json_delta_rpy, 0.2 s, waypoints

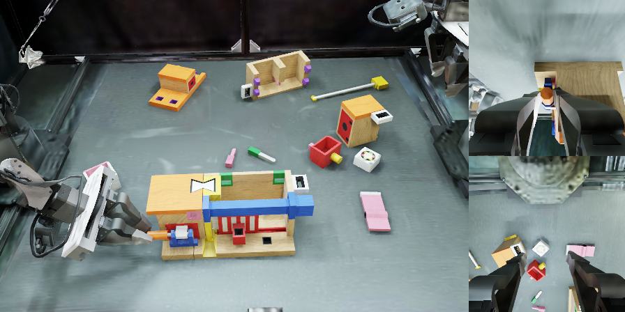R -4 -313 208, 0 0 -100, -100 1 0, 49. L -184 166 53, 1 -70 -72, 100 2 0, 12. Camera -562 8 586, 72 3 -70, 1 -100 -3

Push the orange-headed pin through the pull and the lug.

{"right": {"position": {"x": 0.0, "y": -0.1, "z": -0.2}, "rotation": {"roll": 0.0, "pitch": -0.1, "yaw": -0.1}}, "left": {"position": {"x": 2.1, "y": -7.1, "z": -0.6}, "rotation": {"roll": 0.0, "pitch": -0.2, "yaw": -0.1}, "grip": 0.00}}
